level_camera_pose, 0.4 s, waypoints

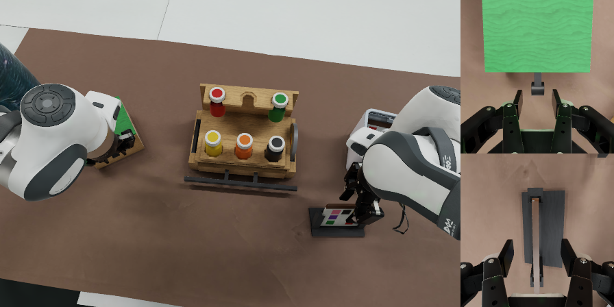R 292 690 180, -16 95 -27, 1 28 96, 58. L -283 680 313, -10 97 22, 88 -2 48, 44. Camera 777, 1 91 42, 100 -1 0
R573673295484595473501528596058 L429670328490597522588498548044

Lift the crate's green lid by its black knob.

R569655302484596475518527594059 L428673331488597523588500548044
